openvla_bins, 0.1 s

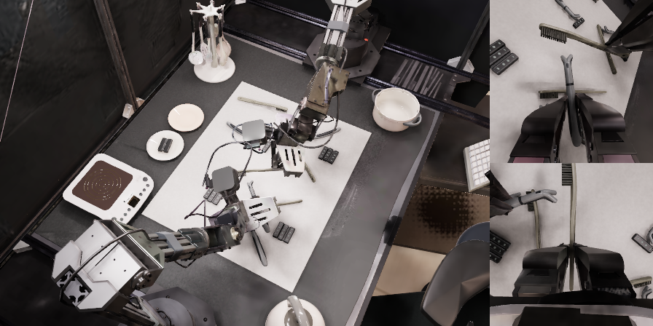R 70 10 1070, -31 53 79, -11 -85 52, 3. L 24 95 1045, 29 -17 94, 89 -31 -33, 8. Camera 989, 0 -56 -83

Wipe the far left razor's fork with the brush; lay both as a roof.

129 130 128 128 127 127 0 128 128 128 128 128 128 0
